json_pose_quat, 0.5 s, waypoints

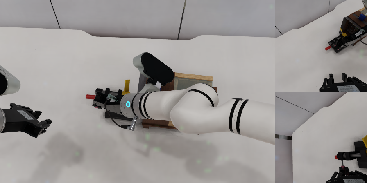R 408 166 85, 29 64 -71, -9 -72 -69, 8. L 325 273 176, 38 -28 -88, -59 -81 0, 28. Camera 94 51 776, 46 2 -89, 4 -100 0
{"right": {"position": [0.408, 0.166, 0.085], "rotation": [0.362, -0.920, 0.098, -0.119], "gripper": 0.008}, "left": {"position": [0.325, 0.273, 0.176], "rotation": [0.075, 0.922, -0.301, 0.233], "gripper": 0.028}}

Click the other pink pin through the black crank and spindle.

{"right": {"position": [0.420, 0.163, 0.084], "rotation": [0.361, -0.920, 0.103, -0.114], "gripper": 0.000}}
